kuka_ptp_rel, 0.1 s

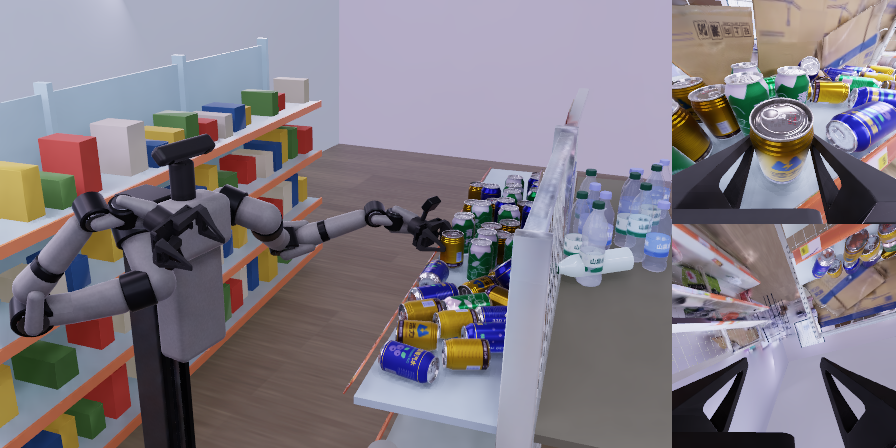R joints 46 68 134 -141 13 -49 -66, 319 -244 278, 93 4 -36, 8 95 30, 89. L joints 20 50 56 -104 47 26 -50, 499 542 66, 95 -24 -19, -25 -97 -1, 65. Torso joints 609. Base. Camera 1210 -1174 795, -50 79 -34, 84 53 0

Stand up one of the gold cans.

L: PTP_REL {A1 0.10, A2 -0.10, A3 -0.07, A4 0.00, A5 -0.06, A6 -0.13, A7 0.00}
L: GRIP(54.3)
